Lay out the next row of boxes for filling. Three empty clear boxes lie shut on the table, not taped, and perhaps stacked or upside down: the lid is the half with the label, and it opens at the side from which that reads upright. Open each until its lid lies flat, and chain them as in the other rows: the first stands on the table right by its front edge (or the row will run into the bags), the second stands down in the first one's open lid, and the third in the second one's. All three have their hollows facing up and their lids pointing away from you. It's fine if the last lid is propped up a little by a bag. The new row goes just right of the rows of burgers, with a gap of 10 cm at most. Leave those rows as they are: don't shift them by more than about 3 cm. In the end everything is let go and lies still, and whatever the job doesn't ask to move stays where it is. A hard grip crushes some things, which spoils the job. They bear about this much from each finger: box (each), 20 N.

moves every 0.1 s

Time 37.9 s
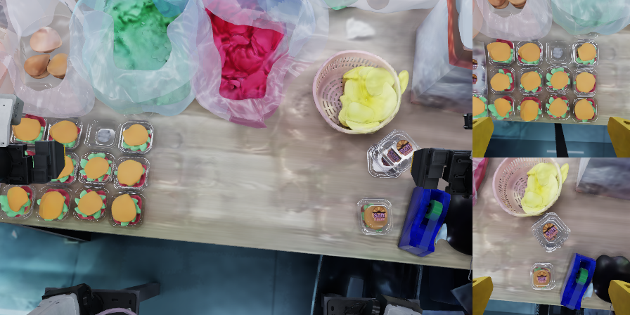C576 R591662291502587550600500495094 L414666296503590544600499495094

R500504504499507506500
R499508507498515511500
R498515513496526520500
R497519517495535527500
R496521521494543532500
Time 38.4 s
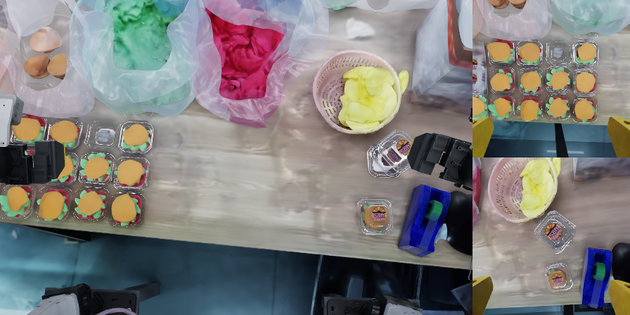C576 R591667294499589545594516470094 L414666296503590544600499495094

R495522521493548535500
R496522520491552535500
R496523519490553536500
R496523519489554535500
R496524518488555534500
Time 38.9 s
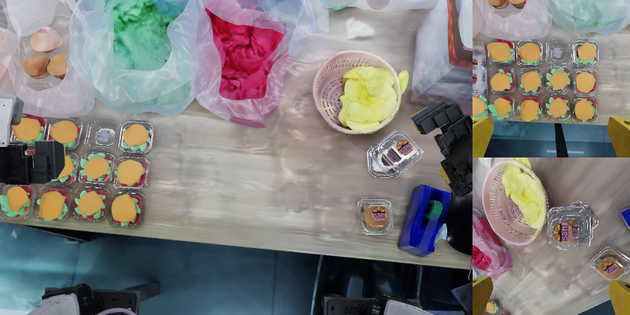C576 R590677301489592537546538420094 L414666296503590544600499495094

R496524518487555533500
R496525517486556533500
R496525516484556532500
R496525514483556531500
R496523513483552528500
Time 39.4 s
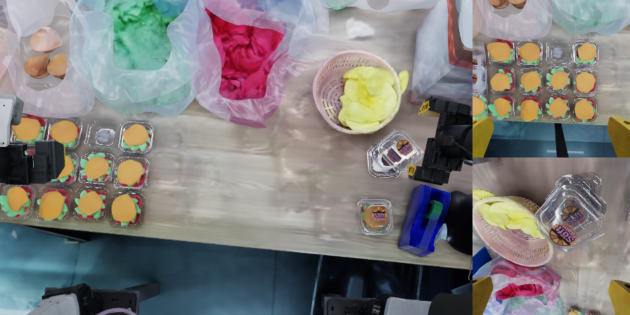C576 R589688307478593531472524407094 L414666296503590544600499495094

R497521511483548526500
R497516510486540521500
R498513508488534518500
R499508506493522512500
R500504504496514508500
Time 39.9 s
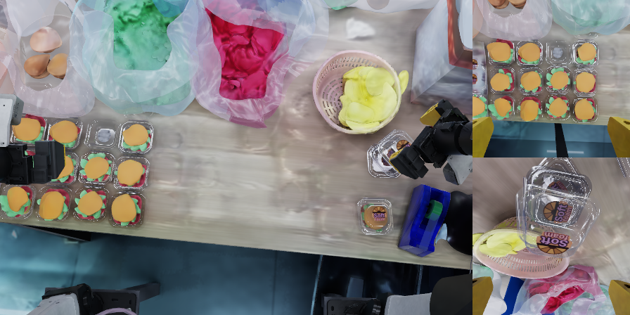C576 R588694309472592527433501426094 L414666296503590544600499495094

R500502504498507505500
R500501503499504503500
R500501503500503503500
R501501503
R501501503
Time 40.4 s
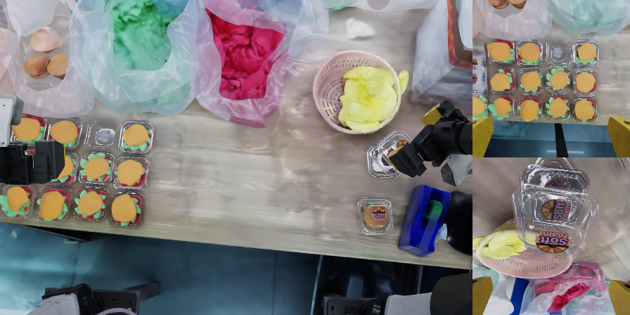C576 R588694310471591528429499429094 L414666296503590544600499495094

R500501502
hold
hold
hold
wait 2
R501513499
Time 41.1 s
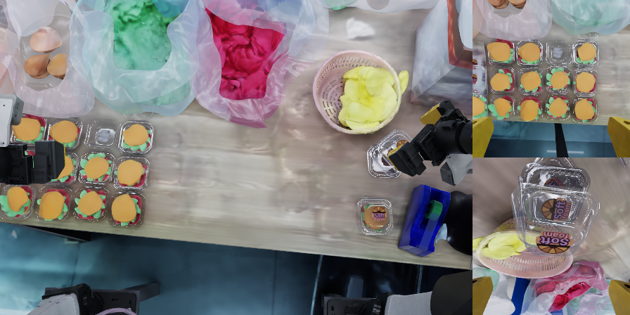C576 R588695311470591529429498430094 L414666296503590544600499495094

R502526497
R501535494
R500534493
R499525495
R499520494
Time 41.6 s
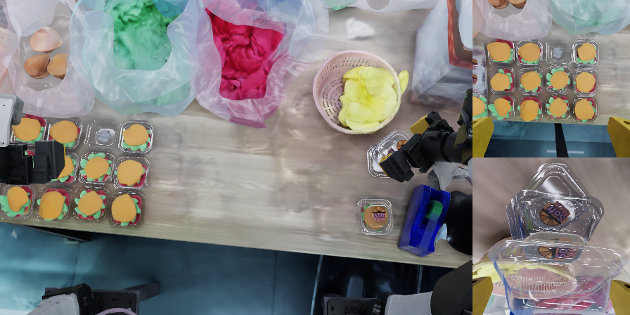C576 R589709310470591528428498430094 L414666296503590544600499495094

R500510496
R500503497
R500499498
R500498499
R500498499
R500498499
R500498499
R500498499
R500498499
R500498499
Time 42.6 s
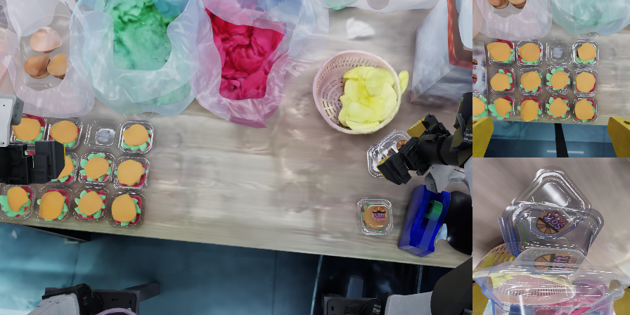C576 R588711309469591527429497430094 L414666296503590544600499495094

R500497500
R501497500
R501497500
R501497500
hold
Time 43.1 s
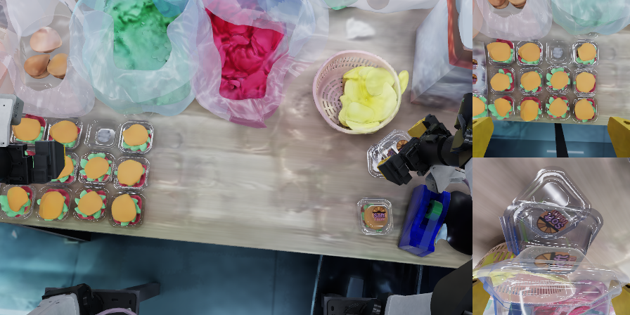C576 R589711309470591528429498430094 L414666296503590544600499495094

R500500500500500500495
R500500500500500500495
R500500500500500500495
R500500500500500500495
R500500500500500500495
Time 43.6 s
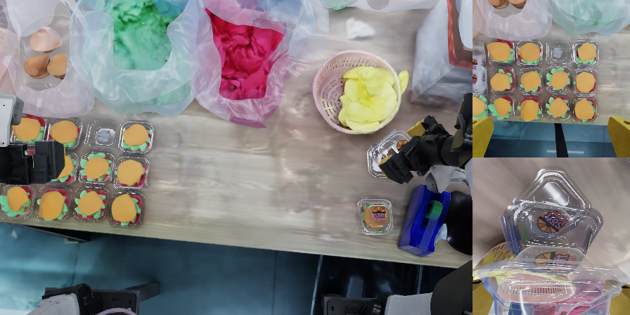C576 R589711309470591528429498430085 L414666296503590544600499495094

R500500500500500500495
R500500500500500500495
R500500500500500500495
R500500500500500500495
R500500500500500500495
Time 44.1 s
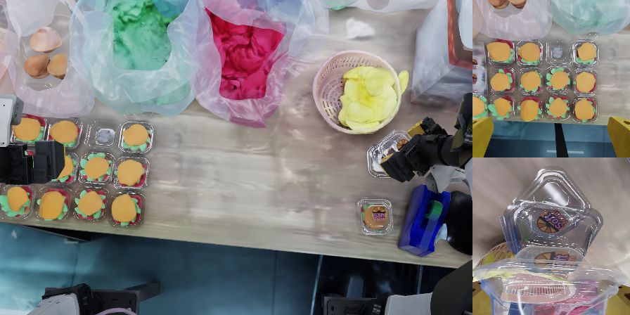C576 R589711309470591528429498430076 L414666296503590544600499495094

R500500500500500500495
R500500500500500500495
R500500500500500500495
R500500500500500500495
R500500500500500500508
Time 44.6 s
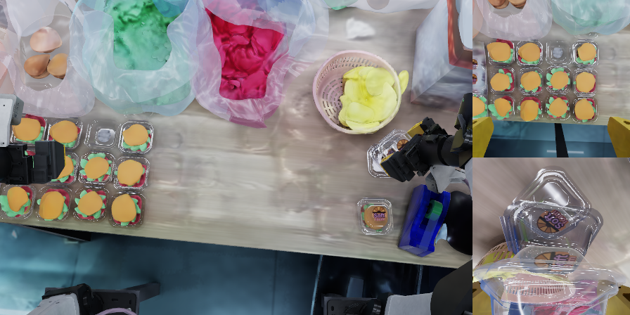C576 R589711309470591528429498430075 L414666296503590544600499495094

hold
hold
hold
R500485501
R500471503
R494452505502491496500
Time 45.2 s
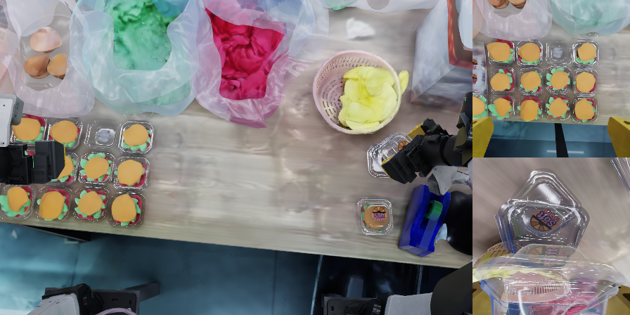C576 R588706307469592525429495429075 L414666296503590544600499495094

R488440509505482493500
R476458507507464488500
R465481507507450484500
R460501503505441483500
R462508501504437482500
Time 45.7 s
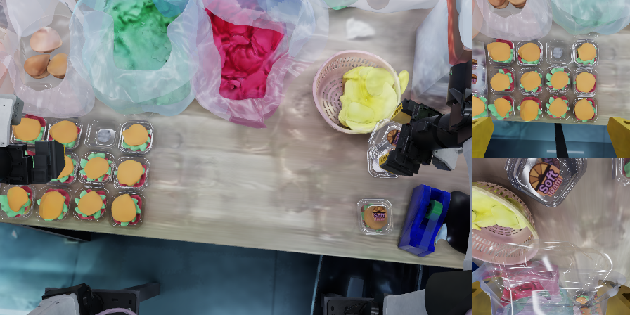C576 R575692308469594515473506404075 L414666296503590544600499495094

R465507499505435483500
R465505498505434484500
R466504497505433486500
R466504496505432487500
R466504496505432488500
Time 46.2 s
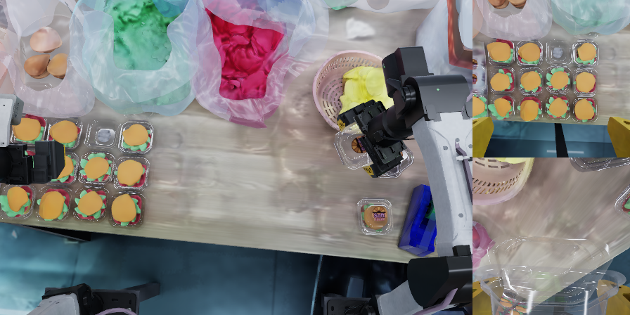C576 R559692304479598497555509417075 L414666296503590544600499495094

R465504496505432490500
R463504496506432492500
R461504496506431493500
R457504495507431495500
R454505495507431497500
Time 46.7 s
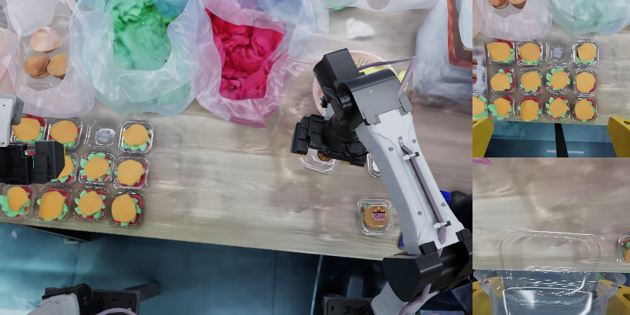C576 R542692301491599492599508489075 L414666296503590544600499495094

R452505493508432498500
R451505492508432498500
R449505489508432499500
R447505488509432499500
R447506485509432499500
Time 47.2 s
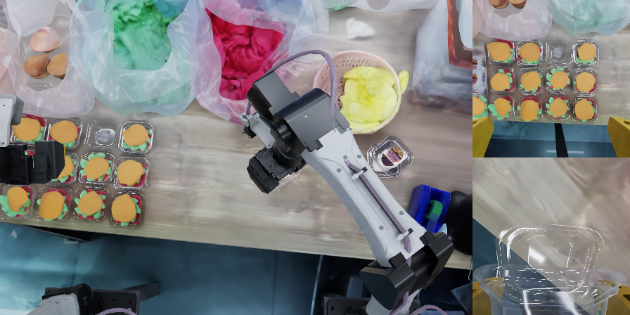C576 R521692294495600496572506569075 L414666296503590544600499495094

R447505482509432499500
R450505481508436499500
R453505480508440499500
R461505483507450498500
R468505486506459498500
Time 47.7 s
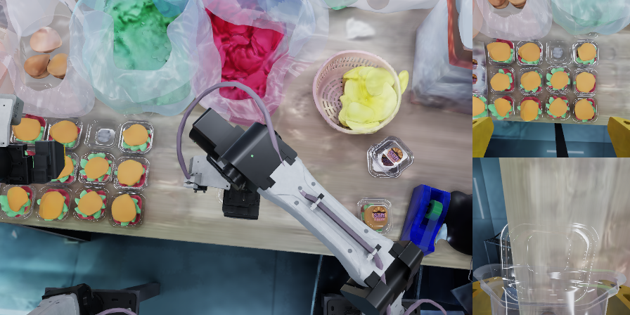C576 R504693285495600501505499600075 L414666296503590544600499495094

R478504494504474501500
R486502500503485503500
R490500502501493507500
R493497499499496510500
R495493495498497514500
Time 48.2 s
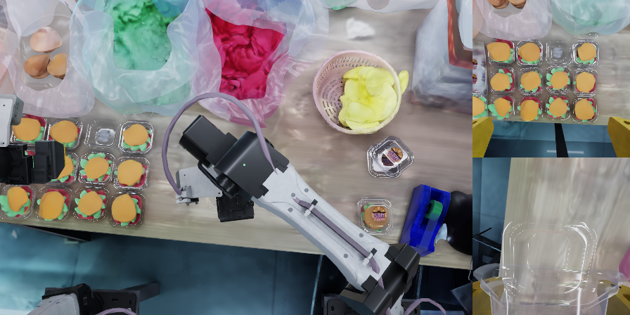C576 R499693285487599504488494599075 L414666296503590544600499495094

R496486495498498517500
R496483494497498520500
R495484493495498522500
R495485492494498524500 L512504503501508497500
R494486491494498525500 L525509507502517495500
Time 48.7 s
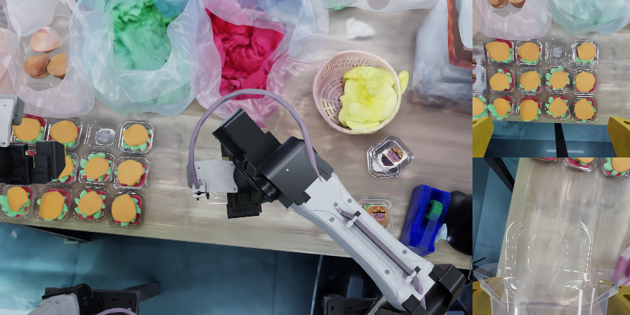C576 R498688286459591506491489599075 L415667297505590543600498494094

R494485490494497525500 L543513510506530490500
R494485489493497525500 L559513510509540487500
R494485489493496526500 L571511503512548484500
R494486489492496527500 L578506497516552481500
R495486488492496526500 L578501489519553479500
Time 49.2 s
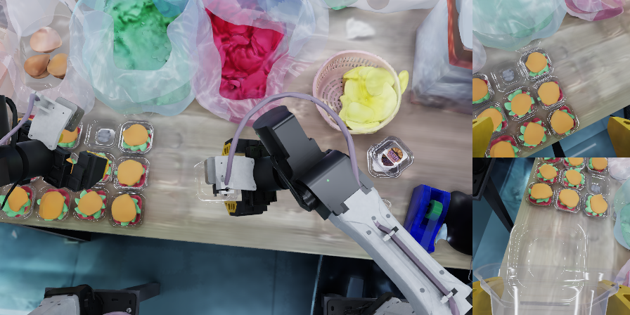C576 R497682287430571506494486599075 L436676300540583539584485447094

R496486487491497526500 L578497483521553478500
R496487487490497525500 L574493476524551476500
R497488487489497524500 L570490471525550474500
R497490488489497523500 L561486467525545474500
R498491488489496521500 L553483466524541474500
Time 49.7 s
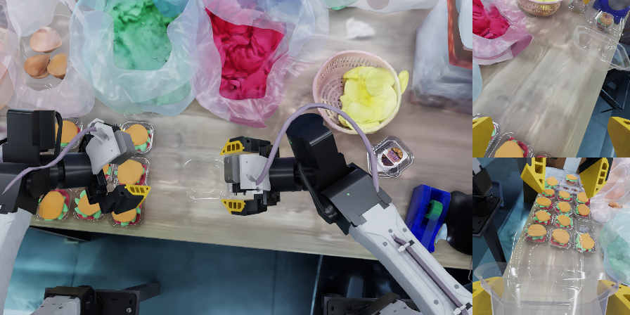C576 R496677287410543506498482598075 L461680292578559520535485407094

R499493488488496518500 L541482468521533476500
R499495489488496516500 L532481471519527478500
R500498490488497510500 L521482479514518484500
R500501490488498504500 L513483485510511489500
R500500493491498502500 L508485491508507492500
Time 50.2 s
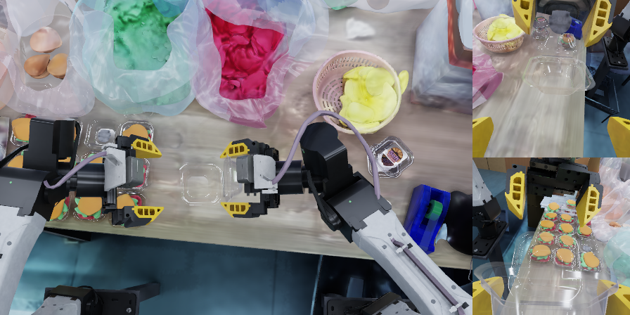C576 R496675285404528502498488599075 L469678285590543506510495401094

R500499495495499501500 L506487492506505494500
R499500496496499501500 L505489493504504495500
R499501497496499501500 L505490493504504495500
R499501498497499500500 L504492495503503496500
R499501498 L502495497502502498500
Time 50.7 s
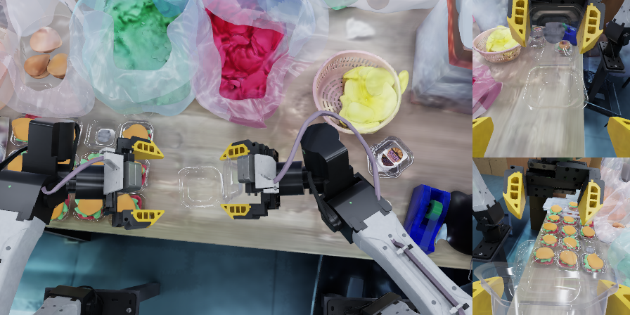C576 R495675284404526500498491600075 L470675284592539505506498400094

L501498498
hold
hold
hold
hold
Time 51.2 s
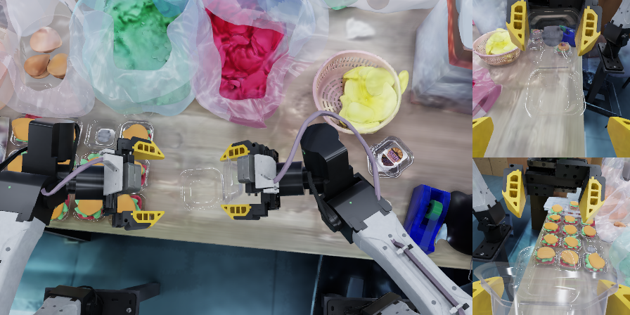C576 R496675284404527500497492600075 L470675283592538505505499400094

hold
hold
hold
hold
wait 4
L506504501498500507500
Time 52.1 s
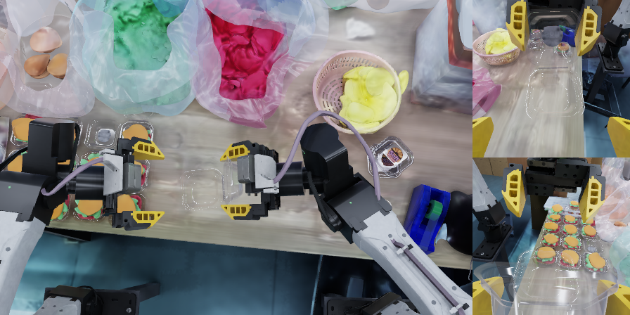C576 R496675284404527500497492600075 L471675283592539504505499400094

L513508502496501513500
L521511505495500523500
L525513511496498531500
L525515513498495534500
L521515515501492534500
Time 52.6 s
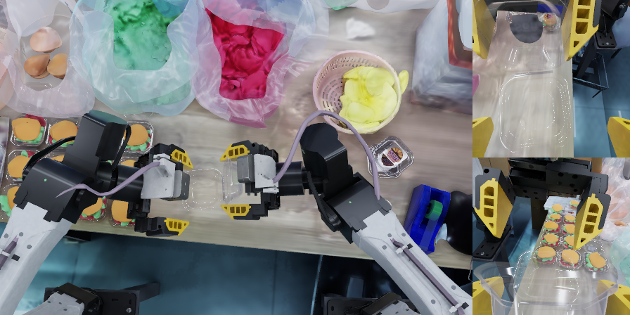C576 R496675284404527500497492600075 L483679279576564494497495400094

L514519517503491526500
L510522519504491518500
L506523518503491511500
L505522514502493507500
L501519509499495505500
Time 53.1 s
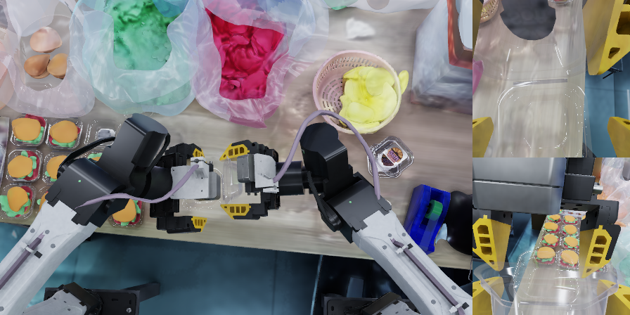C576 R495675284404527500497492600075 L488685281565576501502500400094

L499515507498496504500
L499510507498496503500
L500510506499497503500
L500509506499497503500
L500509506499497502500
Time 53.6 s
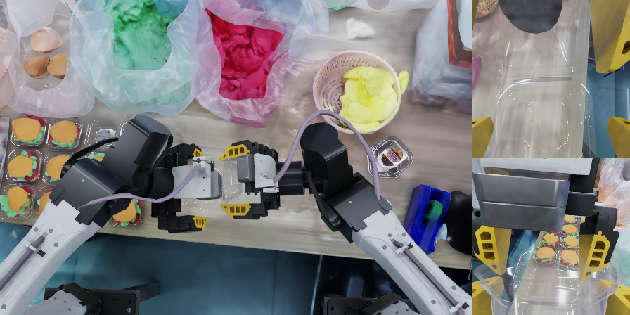C576 R495675284404527500497492600075 L488686282563577502504500400094

L499508505498498502500
L499505503
L499502502
hold
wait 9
L501498500501500499495
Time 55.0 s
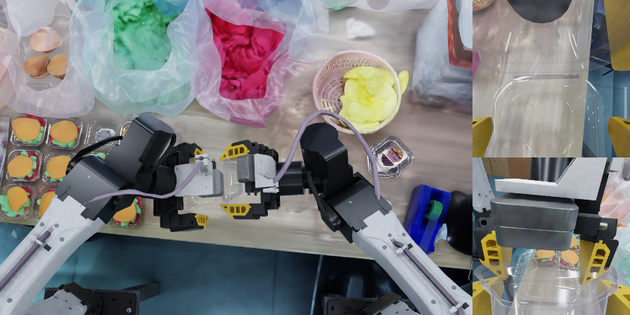C576 R495675284404527500497492600075 L488688283562579502505498400093

L501498500501500499495
L501498500501500500494
L500498500501500500494
L500498501501500500494
L500498501501500500494
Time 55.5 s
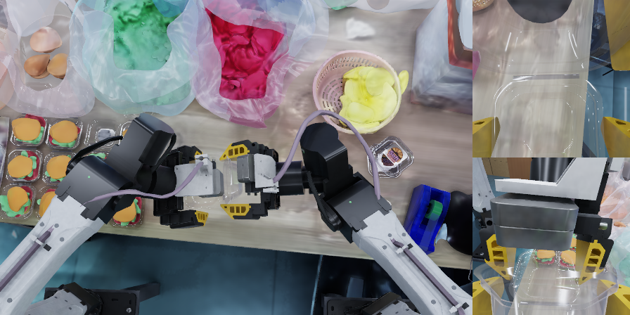C576 R495675284404527500497492600075 L488688283562579502505498400082

L500498501501500500494
L500499501501500500494
L500498501501500500494
L500498501501500500494
L500498501500500499494
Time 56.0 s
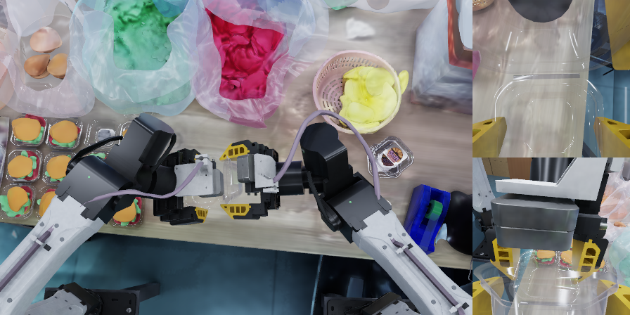C576 R495675284404527500497492600075 L487688283561579502505498400070

L500498501500500499494
L501498500500500499494
L501498500500500499494
L501498500500500499494
L501498500500500499495
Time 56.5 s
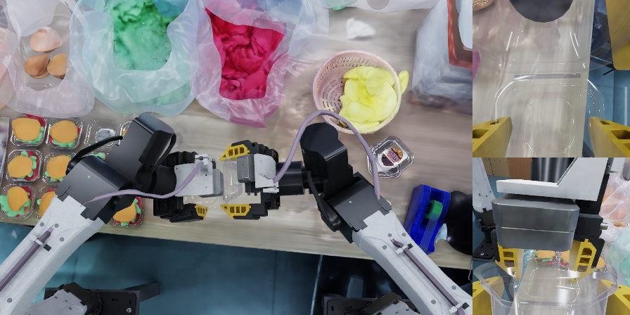C576 R495675284404527500497492600075 L487688283561579502505498400062

L501498500500500499495
hold
L501498499500500499507
L501499499
hold
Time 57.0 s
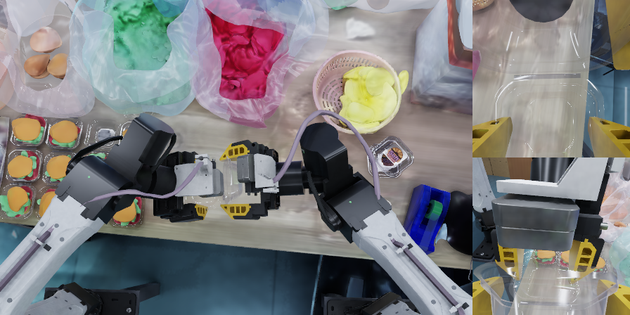C576 R495675284404527500497492600075 L487688283561579502505498400062

hold
R501496500500500501500 L501496499501500496500
R501492500 L502493498501500492500
R501485498500500503500 L503489496501500485500
R503481495499500504500 L504488493499501480500
R504476493497500505500 L506484489497502475500
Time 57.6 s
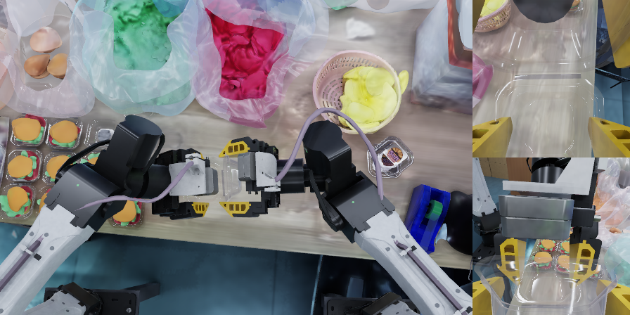C576 R495670284403524501498489599075 L489684284572569507506504400062

R505471492496499506500 L507481487497502471500
R505466491496499507500 L509478486496502468500
R505465490495499508500 L509477483494503467500
R505466489494499508500 L509477482492504466500
R506467490494498507500 L507480481489505467500
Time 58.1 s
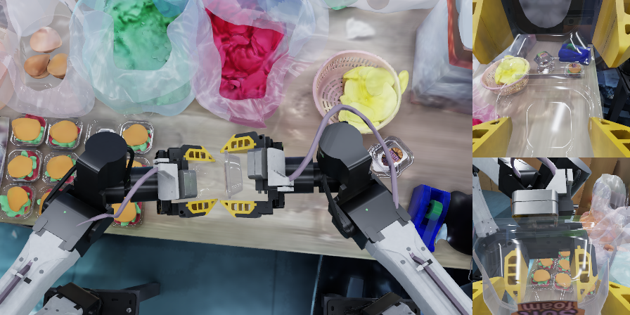C576 R496656283401514501499488599074 L494670284596525511508515401062

R506465491495498507500 L506488481485505471500
R506466492495499507500 L506492482483506474500
R507470494495501506500 L507496484482506478500
R507473497495502505500 L509500489481506481500
R506477500496502504500 L511509493480506486500
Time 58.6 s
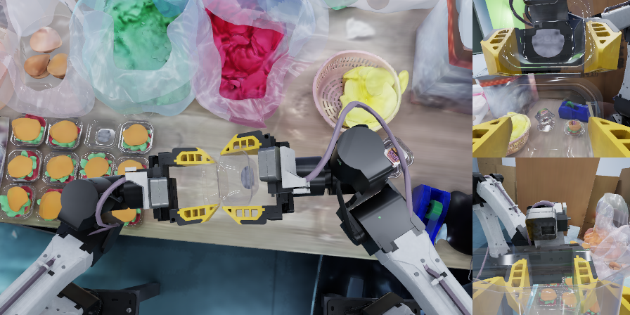C576 R497644279400506496496491599074 L495656280598482506508514401062

R505480502497503504500 L511512496482505489500
R505485502498503503500 L508516498485503495500
R505489503498503502500 L506519500487502500500
R505491503499503502500 L504519500490501502500
R505491503500503502500 L504519501492500503500
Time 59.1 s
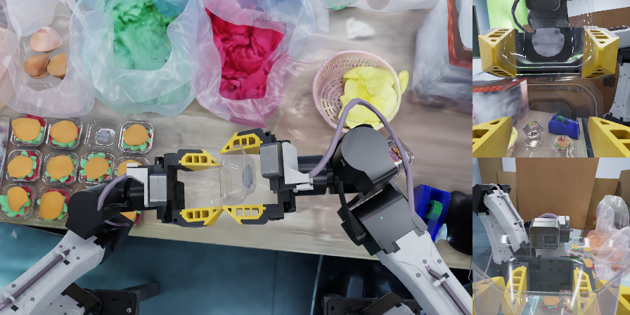C576 R497642278400504496496494600074 L497655279597474504505504400062

R505492503501503502500 L503519502493499503500
R505492503501503502500 L503519502494499503500
R505492502501503502500 L503518502495499503500
R504492502502503502500 L502518501496500503500
R504493501502503502500 L501517501496501503500
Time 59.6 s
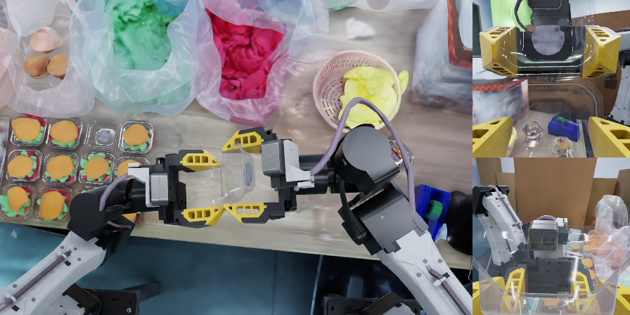C576 R497641279400503497497495600074 L497655279596473506507502400062

R503494501502502501500 L501517501496501504500
R503495500 L502518500496502504500
R503495499 L502518500497502504500
R503496499 L502518499497502504500
R502496499 L502518499497502505500
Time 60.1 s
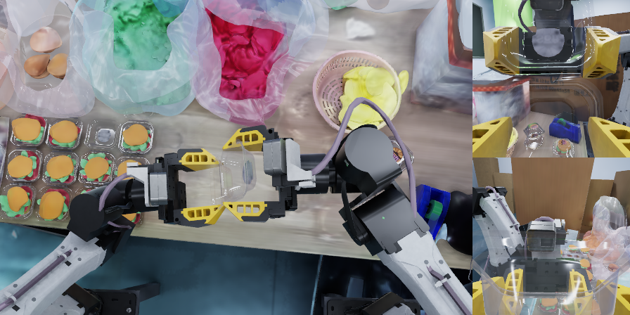C576 R498641280400503499499494600074 L497655280596472507508501400062

R502497498 L502519499497502505500
R501497498 L502518498497503505500
R501497498 L502518498498503505500
R501498498 L502518498497503505500
R501498498 L502518498497503505500
R500498498 L502518498497503505500
R500498498 L502518498498503505500
R500499498 L502518498498503505500
R500498499 L502518499497503505500
L502519499497503505500
R500499498 L502519499497503505500
L502519499497503505500
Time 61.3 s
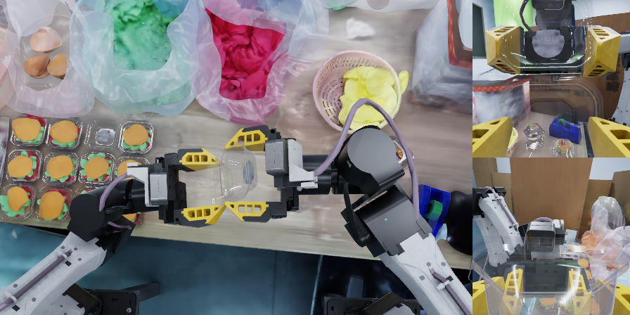C576 R498640280400503500499494600074 L497655280596472507508501400062

R500499499501500500520 L502519499497503505500
R500499499501500500520 L502519499497503505500
R496504499499499499510 L501511500499501503500
R491519504494498497500 L499498502
R490524507492498496500 L498495503502498499500
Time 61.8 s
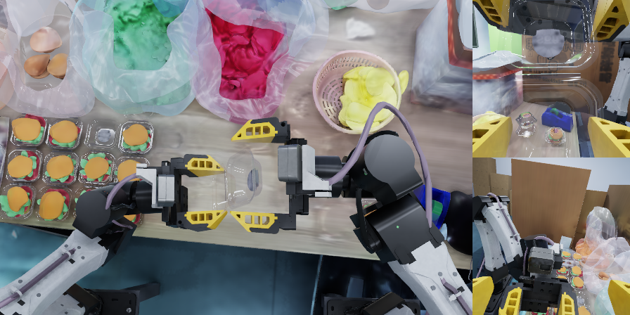C576 R500635279400500501501487599093 L498661278597478503503498400062

R492522505493498496500 L498495503
R507519503495499493500 L499495502
R521516501497499490500 L499495501
R523506504502500491500 L499495501
R519488507510500495500 L499495502
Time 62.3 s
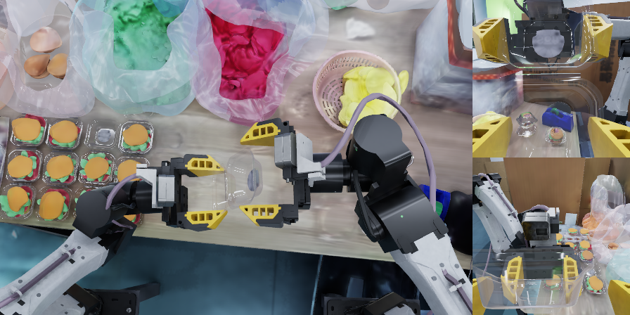C576 R504645281401514502502501600093 L498661278597478504503498400062

R517482508513499493500 L502496507495494500500
R519489511511499489500 L504498513488490502500
R524491509513498488500 L504499519483483504500
R528490505515496488500 L504498520482478505500
R535497508514499485500 L498500520484474508500
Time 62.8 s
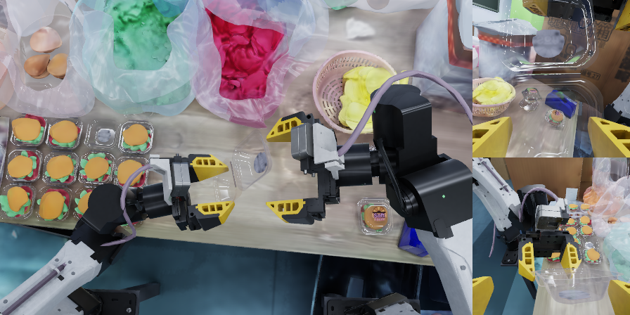C576 R515644282406535501503505600093 L500670282597497522521472406062

R540506514514503482500 L492503519485472511500
R543525530511511478500 L484508515488471514500
R544539542508518475500 L478510511490472517500
R550548545502523473500 L470511506494473519500
R555553542496527472500 L464510503496474521500
